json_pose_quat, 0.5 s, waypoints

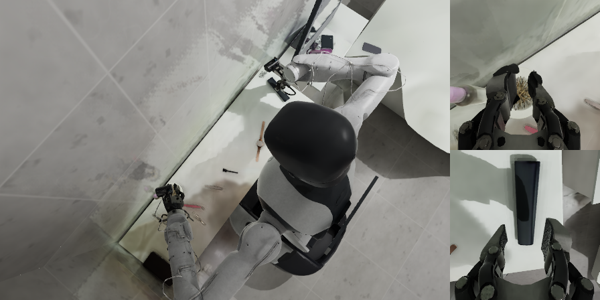R 311 -426 57, 17 -4 -98, -23 -97 0, 52. L 401 304 90, 69 -48 -54, -57 -82 1, 12. Camera 144 247 1383, 13 -17 -98, -78 -62 0
{"right": {"position": [0.311, -0.426, 0.057], "rotation": [0.010, 0.989, -0.114, 0.089], "gripper": 0.052}, "left": {"position": [0.401, 0.304, 0.090], "rotation": [0.147, 0.839, -0.260, 0.454], "gripper": 0.012}}

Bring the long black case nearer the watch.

{"left": {"position": [0.390, 0.283, 0.141], "rotation": [0.145, 0.836, -0.260, 0.460], "gripper": 0.014}}
